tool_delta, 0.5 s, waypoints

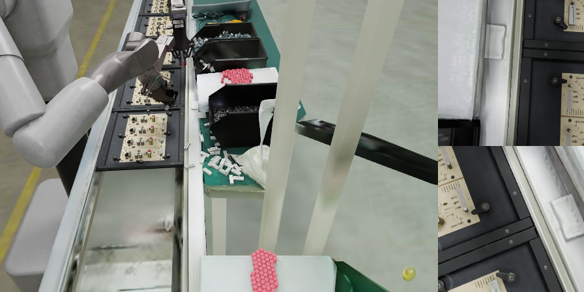R -154 613 918, 17 87 47, 95 -2 -31, 7. L -123 571 1102, 9 87 -49, -99 0 -17, 7. Camera 661, 0 65 76, 100 0 0

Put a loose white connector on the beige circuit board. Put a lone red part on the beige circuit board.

R558402539507501490493 L430552509499500500493
